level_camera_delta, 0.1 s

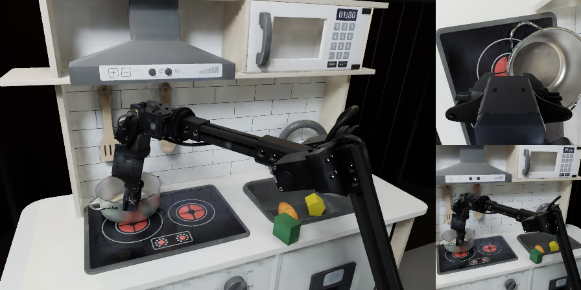R -139 288 461, -23 97 11, -21 -16 96, 32. Camera 356, 1 38 93, 100 -3 0

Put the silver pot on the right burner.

R494517502500502500498
